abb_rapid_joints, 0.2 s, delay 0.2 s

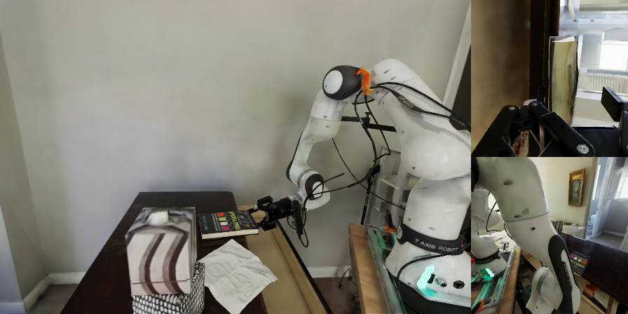R joints -43 45 3 -128 99 107 -83, 502 -121 29, 76 60 -25, 20 15 97, 70. Camera 282 672 507, 34 -90 -26, -93 -37 5
MoveAbsJ [-43.2,45.3,2.6,-128.1,98.8,107.0,-83.4], vmax, fine, tool0;
g_MoveTo 70.3;

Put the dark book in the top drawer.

MoveAbsJ [-42.0,47.8,3.8,-125.5,102.0,109.0,-83.6], vmax, fine, tool0;
